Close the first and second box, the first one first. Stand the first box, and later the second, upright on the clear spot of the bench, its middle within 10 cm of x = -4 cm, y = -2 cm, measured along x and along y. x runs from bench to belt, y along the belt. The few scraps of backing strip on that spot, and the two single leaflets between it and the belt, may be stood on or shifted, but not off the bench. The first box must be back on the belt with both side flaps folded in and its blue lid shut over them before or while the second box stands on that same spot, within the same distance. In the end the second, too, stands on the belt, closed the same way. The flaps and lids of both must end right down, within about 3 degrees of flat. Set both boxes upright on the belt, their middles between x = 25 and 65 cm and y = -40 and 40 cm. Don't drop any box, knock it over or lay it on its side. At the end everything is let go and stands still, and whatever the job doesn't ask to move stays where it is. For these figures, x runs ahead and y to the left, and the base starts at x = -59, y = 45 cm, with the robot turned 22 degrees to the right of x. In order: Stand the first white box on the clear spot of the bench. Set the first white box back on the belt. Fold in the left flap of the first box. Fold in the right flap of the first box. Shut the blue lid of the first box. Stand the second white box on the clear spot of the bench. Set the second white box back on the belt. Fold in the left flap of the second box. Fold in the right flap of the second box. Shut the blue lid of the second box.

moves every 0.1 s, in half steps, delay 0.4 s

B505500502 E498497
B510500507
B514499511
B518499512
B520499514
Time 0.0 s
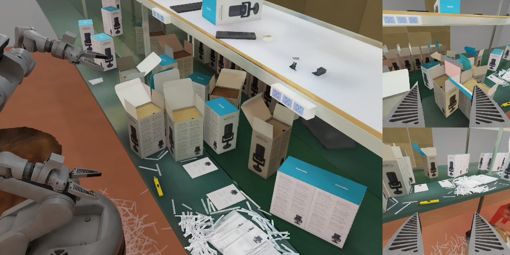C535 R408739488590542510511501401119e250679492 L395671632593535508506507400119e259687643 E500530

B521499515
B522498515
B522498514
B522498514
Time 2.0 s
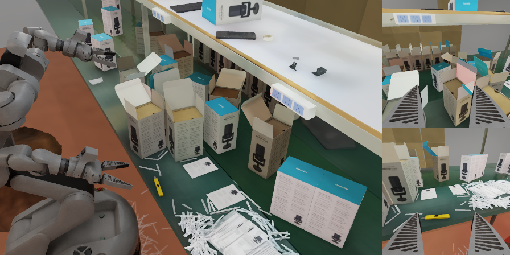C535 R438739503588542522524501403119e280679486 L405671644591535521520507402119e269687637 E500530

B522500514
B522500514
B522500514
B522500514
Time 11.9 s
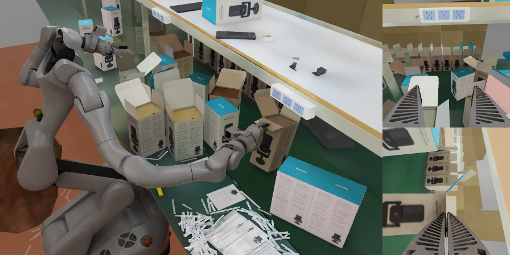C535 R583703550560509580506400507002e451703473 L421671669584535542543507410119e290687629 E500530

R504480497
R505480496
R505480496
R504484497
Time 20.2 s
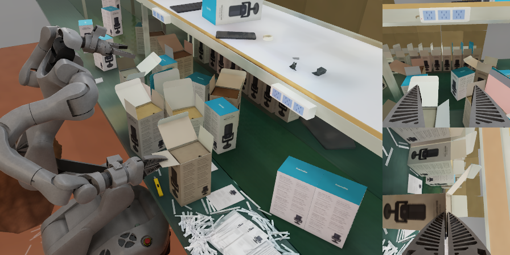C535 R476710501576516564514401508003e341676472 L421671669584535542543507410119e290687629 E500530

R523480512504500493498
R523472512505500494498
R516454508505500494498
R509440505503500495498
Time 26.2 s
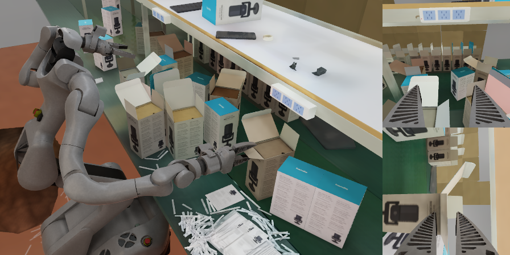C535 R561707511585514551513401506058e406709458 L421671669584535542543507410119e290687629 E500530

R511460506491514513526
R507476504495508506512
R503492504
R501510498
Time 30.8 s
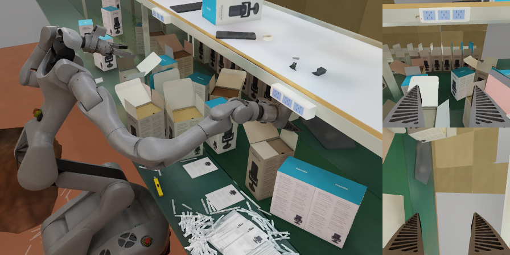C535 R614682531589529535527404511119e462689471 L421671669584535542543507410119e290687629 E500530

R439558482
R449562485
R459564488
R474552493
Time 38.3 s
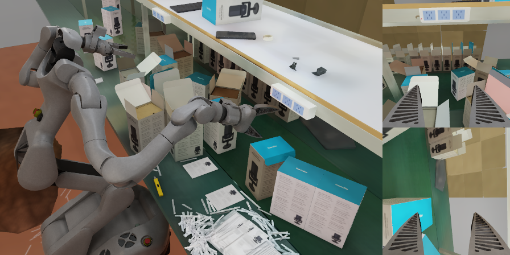C535 R576685527580541543541409510119e442696458 L421671669584535542543507410119e290687629 E500530

R476488568518488505500
R476488568518488505500
R477488569518488505495
R477488569517488507495
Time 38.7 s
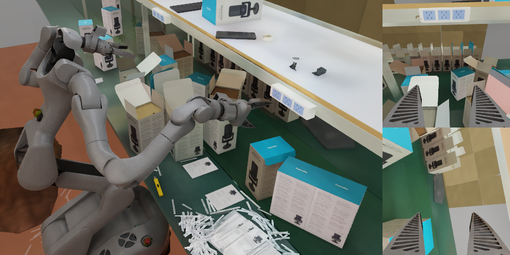C535 R571684541575537554544410501111e443699461 L421671669584535542543507410119e290687629 E500530

R477486569519488507500
R479486566519490507500
R480488564516490508495
R479488566516488508495
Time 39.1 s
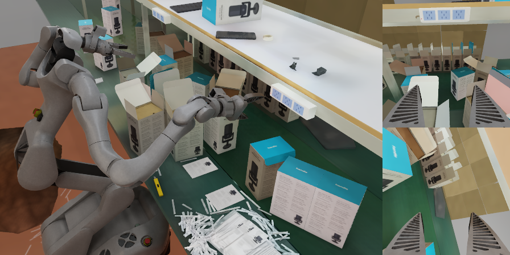C535 R565683558567533566549413494106e445702466 L421671669584535542543507410119e290687629 E500530

R481486567518488509495
R480486569517488511500
R478486568517490511500e520502526
R480488564516490513500e520504526
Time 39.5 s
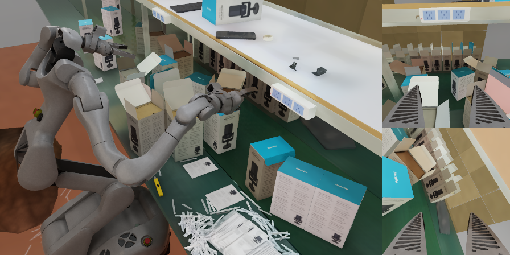C535 R561683570560530574555417489101e448704470 L421671669584535542543507410119e290687629 E500530

R480492564513490514495
R481490567514492516495
R478490568514492516494
R478490568513492518500
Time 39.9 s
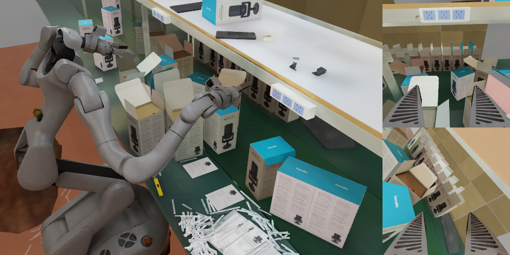C535 R556682586549526583565426485097e452706477 L421671669584535542543507410119e290687629 E500530

R479492566512492520495
R479492566512492520500
R478494568511494522495
R476496568510496523500
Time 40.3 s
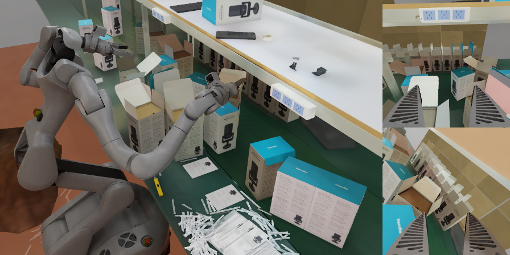C535 R551682599542525587574435483089e455707484 L421671669584535542543507410119e290687629 E500530

R477496567509498525494
R478498568509498527500
R478500568508502529493
R477502567504504531495
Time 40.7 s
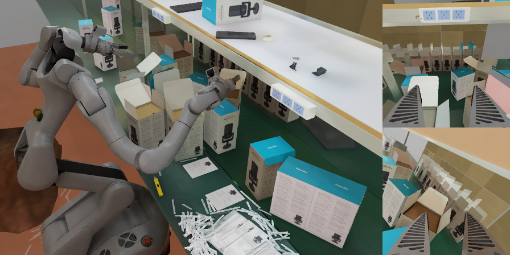C535 R546683613533525591585449483082e459708494 L421671669584535542543507410119e290687629 E500530

R472506567503506533492
R475506566503510533495
R482504543502506522500
R483500536501504519494
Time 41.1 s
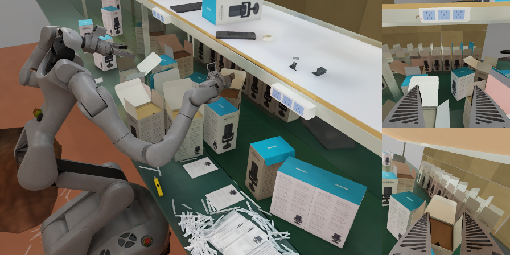C535 R541686626528528592593470480072e461708506 L421671669584535542543507410119e290687629 E500530

R487508538502508522494
R481506542502506522500
R484504530502502514500
R490502524501504512495
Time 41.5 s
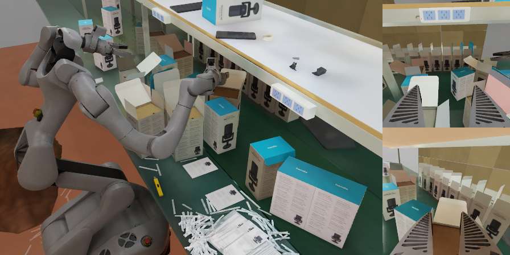C535 R537689636528532590596488475063e462707519 L421671669584535542543507410119e290687629 E500530

R492506520501504512495
R490504520502502510500
R494502515501502507500
R498500512501504507500
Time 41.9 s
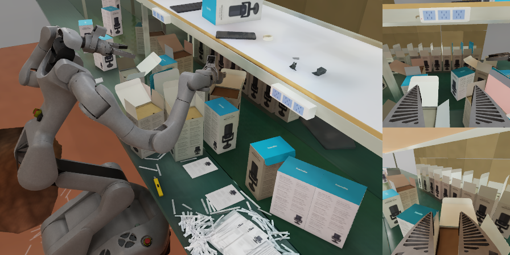C535 R534690642528535590596499471057e461706527 L421671669584535542543507410119e290687629 E500530

R499500511500504504500
R497500510500502504500e505496503
R500502509500502504500e506494501
R503504506500504504500
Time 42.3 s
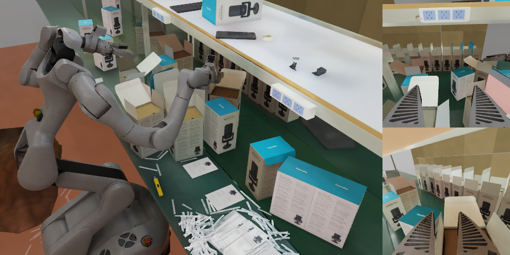C535 R532692645527537589595505469055e460705532 L421671669584535542543507410119e290687629 E500530

R499504506
hold
hold
hold
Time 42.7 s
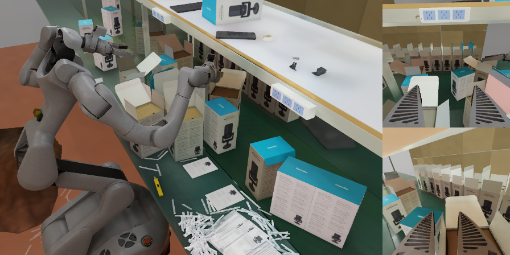C535 R532692647527538589594508468055e460705533 L421671669584535542543507410119e290687629 E500530

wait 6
R496528500498498499500
R490554502499498497500
R487570502
R486574502499498497500
R494546499499500497473
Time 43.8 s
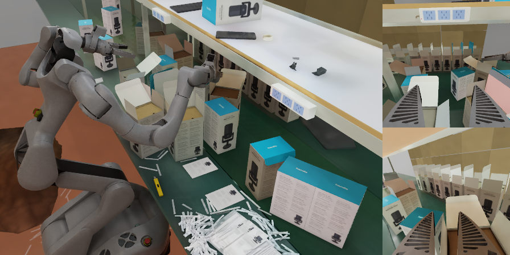C535 R532693647527537589594509468055e458706533 L421671669584535542543507410119e290687629 E500530

R501518498498500499473
R506500501499500497463e511496488
R506498501501500498475e514496487
R507494499501498498494
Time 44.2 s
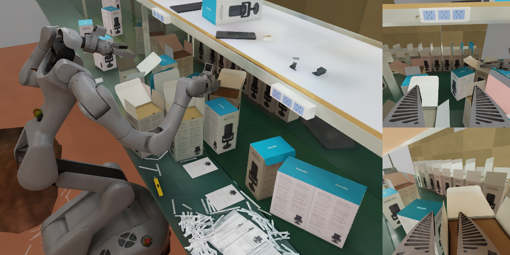C535 R530706647527538589594508468037e454711529 L421671669584535542543507410119e290687629 E500530

R504494500
R522480496497500489500
R539468491494500481500
R556460484494502477497
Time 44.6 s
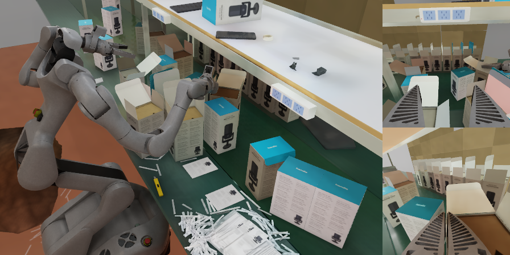C535 R530707647526538589595508469004e455711527 L421671669584535542543507410119e290687629 E500530

R558460483494500477497
R558464483492500476497
R561466482493500474497
R559472481493500474497
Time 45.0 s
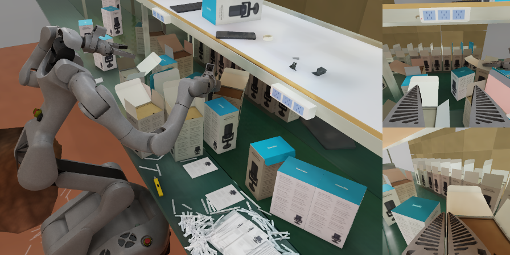C535 R536703645530538588595498468004e459709524 L421671669584535542543507410119e290687629 E500530

R559476481492500476497
R558480483494500477497
R556482484494500477497
R534486491496500482497
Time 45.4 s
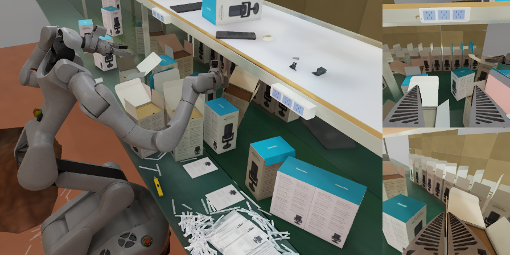C535 R548697641536537585593481469004e465704520 L421671669584535542543507410119e290687629 E500530

R523480499497500485497
R522474505496498482497
R520456517498498486497
R515440528500498491497
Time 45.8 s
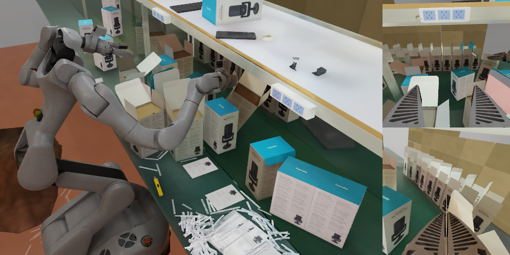C535 R557696638541536584589467470004e469701516 L421671669584535542543507410119e290687629 E500530

R506452523
R504472509
R501488503
R501490503
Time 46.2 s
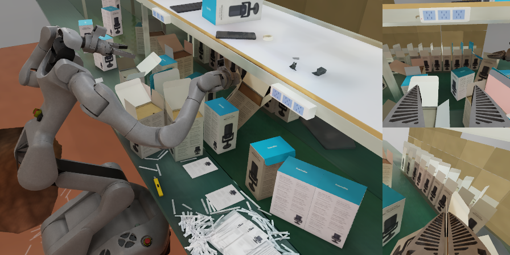C535 R561691640543535583587460471004e470699517 L421671669584535542543507410119e290687629 E500530

R500488504
R500488504
R499490502
R499494502
R499494502
R499496502
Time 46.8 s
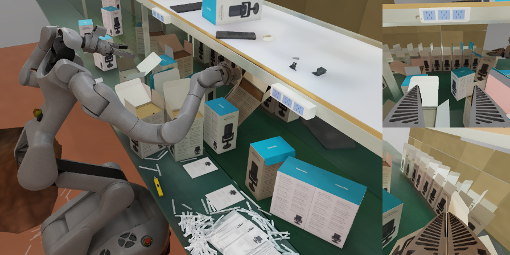C535 R561689641544535583587459471004e472697518 L421671669584535542543507410119e290687629 E500530

hold
hold
hold
hold
hold
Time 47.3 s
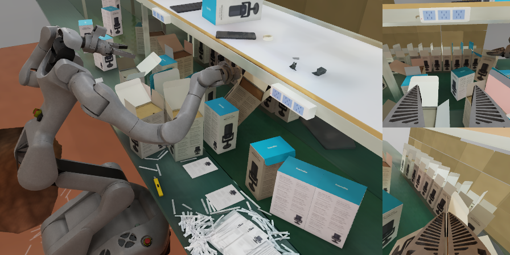C535 R561688641544534583587459471004e472697519 L421671669584535542543507410119e290687629 E500530

R529496488499508497497
R558492476498516495497
R546496481500512496497
R542500475497510494497
R557498464496512491497
R545498469497510492497
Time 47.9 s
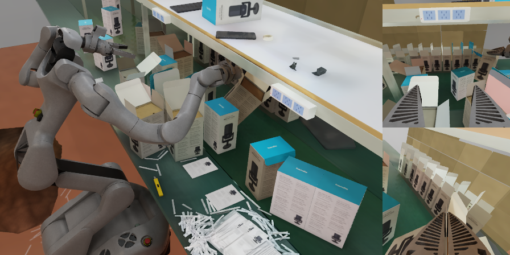C535 R567686639549533581584456467004e472696519 L421671669584535542543507410119e290687629 E500530

R538500461495506488497
R539504446492504485497
R530510455493504487497
R525512452493502487497
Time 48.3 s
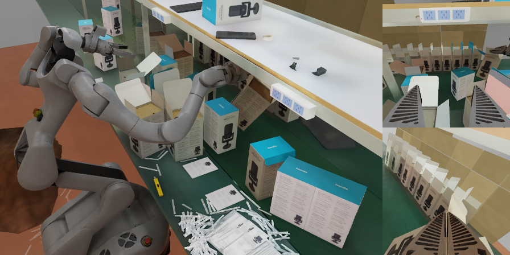C535 R575686634556532577579452463004e473696517 L421671669584535542543507410119e290687629 E500530

R530510439491500482497
R527510449493500487497
R523510447491500486497
R528510433490500481497
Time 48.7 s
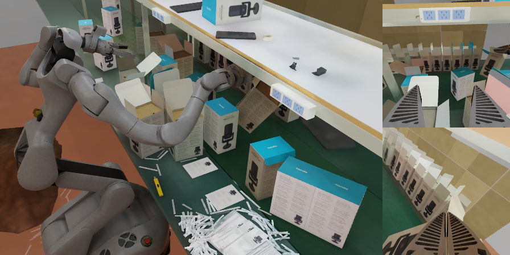C535 R581685626560529575573442464004e473696511 L421671669584535542543507410119e290687629 E500530

R524512445493500487497
R521514446493498487497
R526512432491498482497
R523514442492500485497
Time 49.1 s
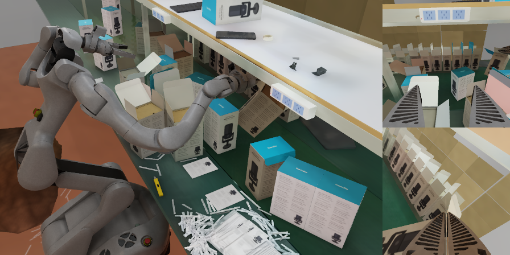C535 R586685615563526574565431469004e472696502 L421671669584535542543507410119e290687629 E500530

R517518441492498485497
R516514430492496480497
R518516431491498482497
R507520431490496484497
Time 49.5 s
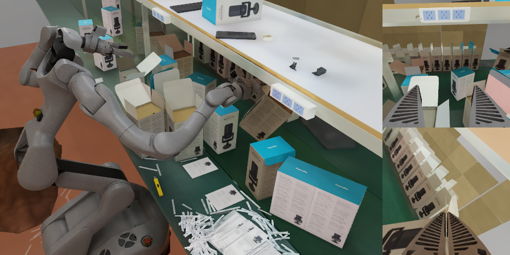C535 R589686605564523574558423474004e470696493 L421671669584535542543507410119e290687629 E500530

R497516424492494480497e470502449
R494520420492492480497e468500449
R473532434492490485497
R460524439494490486497
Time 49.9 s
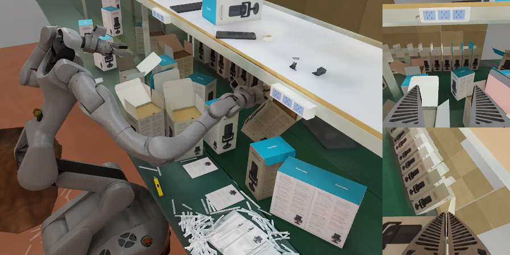C535 R590686592563517576546413481004e465696482 L421671669584535542543507410119e290687629 E500530

R453520444494490486497
R444522453496488491497
R437520460497488492497
R437520465497490492497
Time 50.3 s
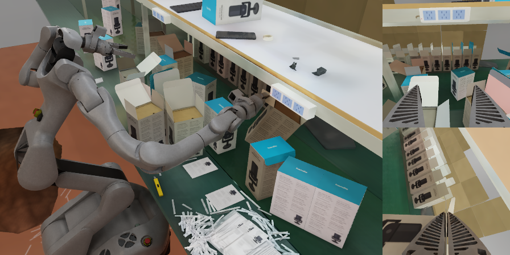C535 R585688581559512580536407488004e460695473 L421671669584535542543507410119e290687629 E500530

R433524468497490496497
R432524471496488498497e456508472
R431524473499488497497e456520481
R430524475501490498497
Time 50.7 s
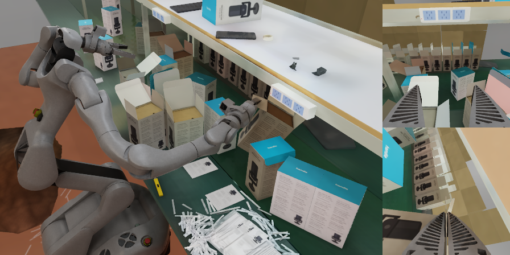C535 R573689574553509584528404493004e452692463 L421671669584535542543507410119e290687629 E500530

R429518476500490500497
R432510476500490500497
R432512474500490500497e456516486
R432514471500490500497e454522489
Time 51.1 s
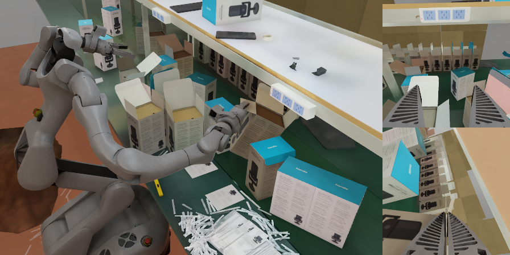C535 R558690569546508589524403496004e444692457 L421671669584535542543507410119e290687629 E500530

R434508470500492500497
R435508468500494500497
R434512466502494501497
R435512464502494501497
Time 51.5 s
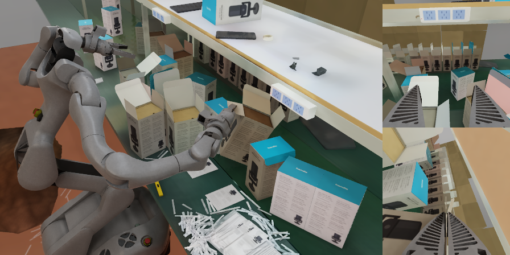C535 R544690564538508592522402499004e436693453 L421671669584535542543507410119e290687629 E500530

R439508461500496500497
R441506458502496501497
R442508456503498499497
R448506448
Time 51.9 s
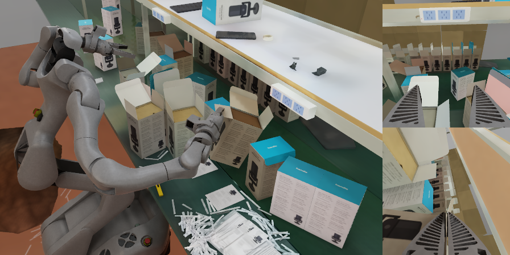C535 R530691559533507594520402500004e426695450 L421671669584535542543507410119e290687629 E500530

R453504444502506501497
R455504443502506501497
R460504438502510501497
R470504432502514501497
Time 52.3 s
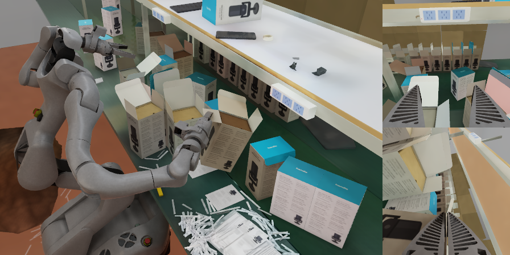C535 R518691550531506595518402501003e415697448 L421671669584535542543507410119e290687629 E500530

R471504431501516503497
R468508431501514503497
R464510434504514502497
R464510434502514501497
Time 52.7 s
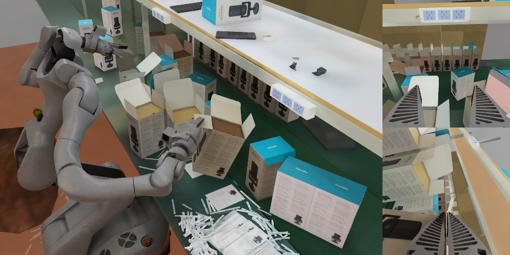C535 R509691537538506592516401500004e400697448 L421671669584535542543507410119e290687629 E500530

R460520447502510501497
R455536461
R473524474
R496518487
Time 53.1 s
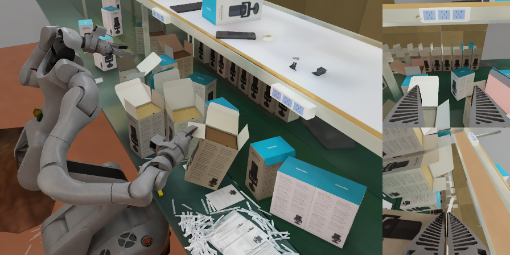C535 R501694524545507589516401499004e388698450 L421671669584535542543507410119e290687629 E500530

R504522493e500506504
R500512496504502505497e494490495
R493504496503502508497
R470510500502502517497
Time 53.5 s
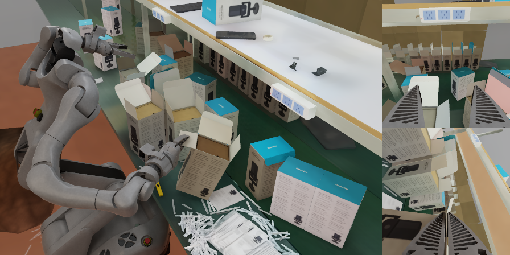C535 R496700521545507589517401499004e382698452 L421671669584535542543507410119e290687629 E500530

R452514502504502522497
R443516502502502526497
R446516499502502526497e444430482
R468512497502502517497
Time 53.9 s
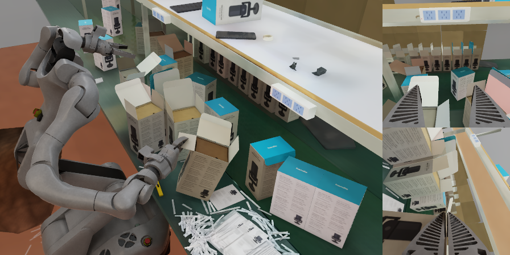C535 R493702521545507589521402498004e378695451 L421671669584535542543507410119e290687629 E500530

R475510496503504515497
R474510498503504515497
R474510498503504515497
R482506495502504513497
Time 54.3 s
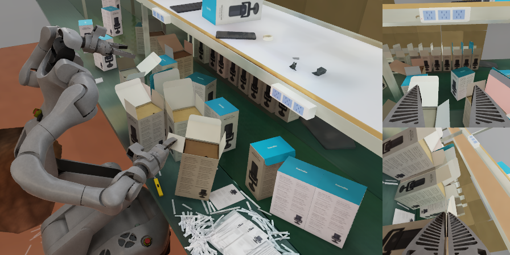C535 R482705523543513589536407496004e369685449 L421671669584535542543507410119e290687629 E500530

R487506495501502507497e487474495
R491508495e490482497
R490508497500502504497
R490508497
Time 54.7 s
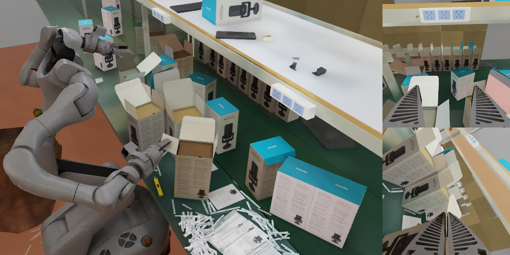C535 R477706523542515589543410495004e365681449 L421671669584535542543507410119e290687629 E500530

R493506496
R493506496
R493506496501502503497
R496504495
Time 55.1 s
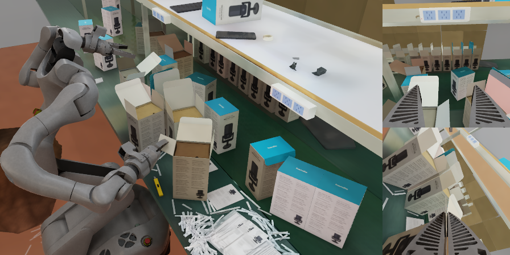C535 R474708523542516589544410495004e363678449 L421671669584535542543507410119e290687629 E500530

R497504496501502503540
R499504497501502503540
R502504496501502503527
R503504495501502503505
